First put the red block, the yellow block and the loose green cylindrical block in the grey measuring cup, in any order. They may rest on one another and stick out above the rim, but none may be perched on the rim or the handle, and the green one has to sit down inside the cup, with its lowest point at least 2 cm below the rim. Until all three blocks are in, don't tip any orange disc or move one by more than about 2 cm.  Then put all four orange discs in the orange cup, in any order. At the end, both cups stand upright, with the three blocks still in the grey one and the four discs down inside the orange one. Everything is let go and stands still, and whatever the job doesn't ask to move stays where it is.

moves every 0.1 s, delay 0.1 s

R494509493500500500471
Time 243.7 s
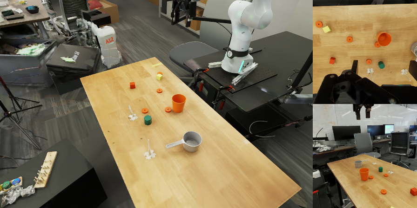C543 R530581468499600494545495411089e636504528

R488517485500500500471
R476533470501501500473
R467546458501502500484
R460556448501502499493
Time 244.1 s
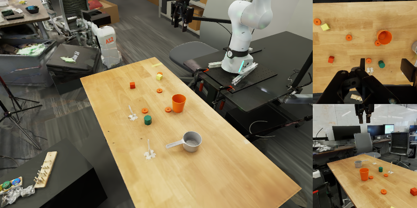C543 R526586465499600494545495411063e632503525

R455560443501503499500
R451561441502503499500
R448560440502504499500
R447560441502504499500
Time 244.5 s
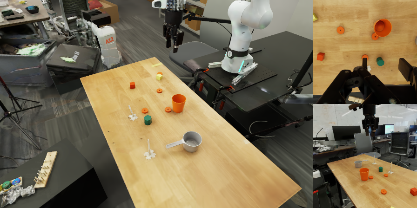C543 R516604450499600495544496410060e615504515

R447561442503504500500
R448564444503503500500
R450566445503503500500
R453570448502503500500
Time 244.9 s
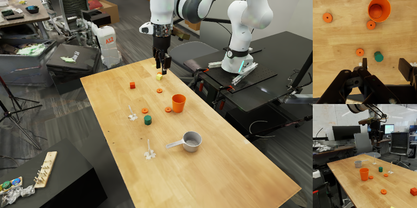C543 R504623435500600497541497409060e595512502

R454573452502504501500
R460575459502504501500
R464575465502503501500
R471569474502502501500
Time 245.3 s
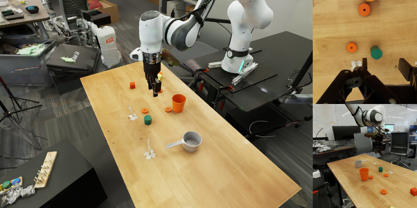C543 R495645423502600498539498408060e579526491

R476563481502502502500
R481551488502502502500
R484542492502502503500
R487530494502501503500
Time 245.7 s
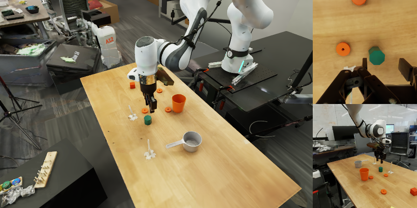C543 R492665418503600499537498407060e571539484

R488521496501501503500
R489511497501501503500
R490504498501501503500
R491500498501501503500
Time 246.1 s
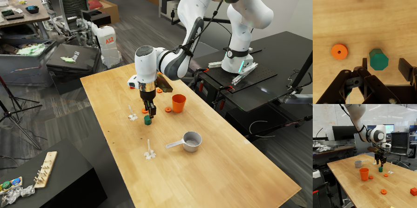C543 R491673417502600499537498407060e568544482

R491498498
R492498498
R492498498
R494499499
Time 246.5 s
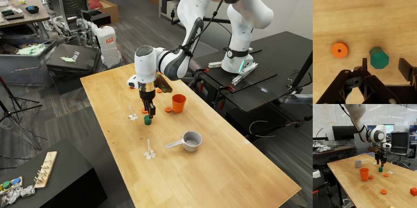C543 R490672417501600499537499407060e568544482

R496501499
R498501500
hold
hold
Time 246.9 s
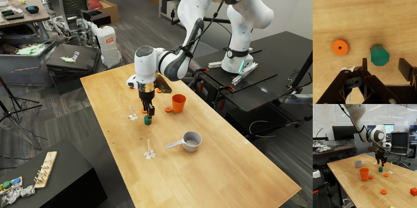C543 R489672417500600500536500407060e568545481

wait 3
R499506499
R498513498500499499500
R497518497
R496522496
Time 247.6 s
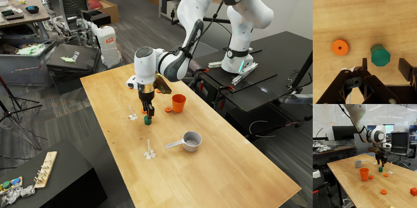C543 R488674417500600500536500407060e568546480

R495521496
R496518496
R499512499
R502508501
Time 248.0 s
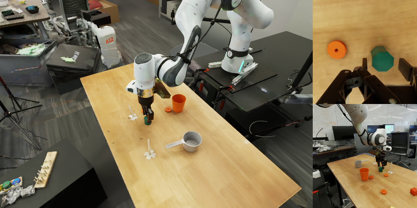C543 R488680416501600500536500407060e566550479

R503503502
R502500502
R502499502
R502499502
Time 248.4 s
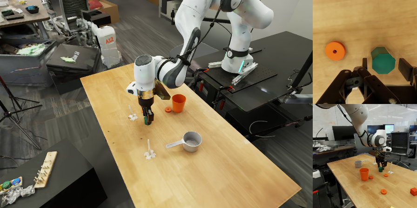C543 R488681416500600500536500407060e566551479

R503499502500499500460
R503499502500499500460
R503499502500499500460
R503499502500499500460
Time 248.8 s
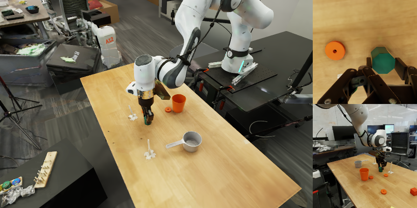C543 R488681416500600500536500407042e566551479

R506491504500499500463
R508482506500499500463
R511466504500498500463
R513451501
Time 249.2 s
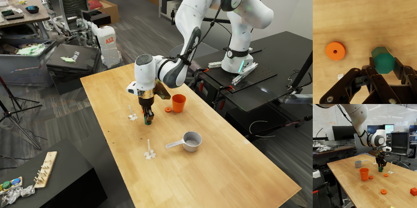C543 R488680416500600500537500407037e566550479

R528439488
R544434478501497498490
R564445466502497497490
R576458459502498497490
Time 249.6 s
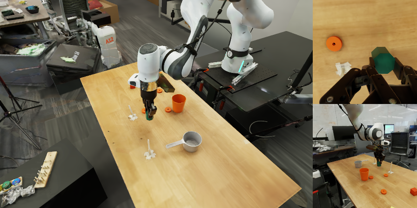C543 R492666411498600498540500408035e572541480

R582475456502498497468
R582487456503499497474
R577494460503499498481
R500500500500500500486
